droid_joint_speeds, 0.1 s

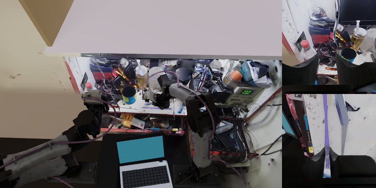R joints 21 120 83 -45 -17 -65, 370 -146 161, 2 33 -94, 100 -4 1, 9. L joints -50 57 31 27 -52 3, 296 167 412, 100 4 1, 4 -100 -3, 40. Camera -97 -42 1051, 54 3 -84, 3 -100 -1

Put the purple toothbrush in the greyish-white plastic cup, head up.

[-0.04, -0.25, -0.04, 0.00, -0.43, 0.08, 1.00, -0.06, 0.11, -0.01, 0.05, 0.11, -0.55, 0.54]
